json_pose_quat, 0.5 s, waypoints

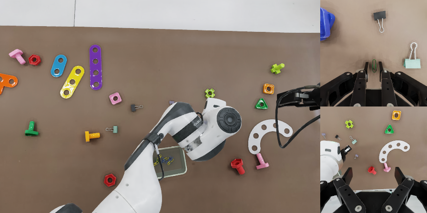R 539 -356 346, -2 1 -100, -8 -100 -1, 87. L 499 -175 13, 0 1 -100, 52 -85 -1, 23. Camera 451 16 883, 15 -3 -99, 1 -100 3
{"right": {"position": [0.539, -0.356, 0.346], "rotation": [0.005, -0.999, 0.039, 0.009], "gripper": 0.087}, "left": {"position": [0.499, -0.175, 0.013], "rotation": [0.003, -0.962, -0.271, -0.002], "gripper": 0.023}}

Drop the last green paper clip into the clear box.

{"right": {"gripper": 0.088}, "left": {"position": [0.500, -0.174, 0.014], "rotation": [0.000, -0.962, -0.271, 0.003], "gripper": 0.008}}
